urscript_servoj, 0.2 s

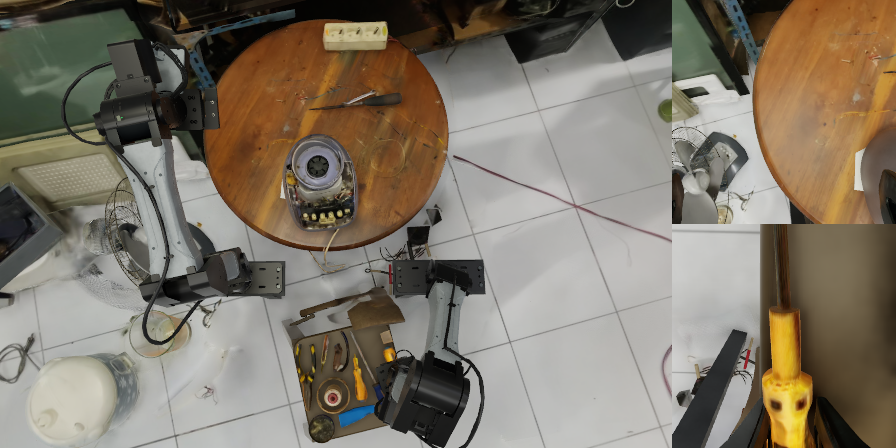R joints 160 138 41 6 0 -38, -227 -145 -198, 1 -1 -100, -30 95 -1, 24. L joints 12 78 99 -83 6 10, 284 272 306, 48 0 -88, 0 -100 0, 98. Camera -89 2 1104, 19 0 -98, -1 -100 0
servoj([2.7855, 2.4085, 0.7112, 0.1096, -0.0029, -0.6643]) # right
rq_move(193) # right
servoj([0.2058, 1.3635, 1.7328, -1.4500, 0.1013, 0.1818]) # left
rq_move(0) # left

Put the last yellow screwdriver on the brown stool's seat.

servoj([2.7835, 2.4077, 0.7067, 0.1222, -0.0024, -0.6569]) # right
rq_move(238) # right
rq_move(1) # left
